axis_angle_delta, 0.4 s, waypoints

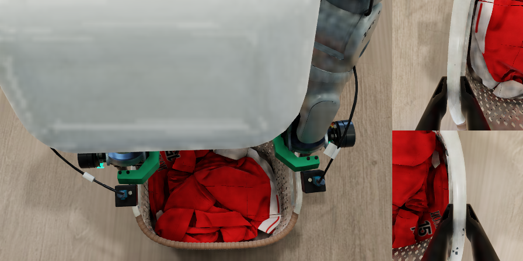R 123 -85 143, 27 2 -96, 6 -100 0, 10. L 88 198 149, 19 7 -98, 11 -99 -5, 10. Camera 338 28 966, -35 -1 -94, -2 100 0

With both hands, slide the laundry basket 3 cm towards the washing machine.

right position: 0.1 0.1 -0.3; rotation: 0.36 -0.74 -0.57 0.1; gripper: 0.0
left position: 0.1 -0.1 -0.3; rotation: -0.48 -0.47 0.74 0.3; gripper: 0.0
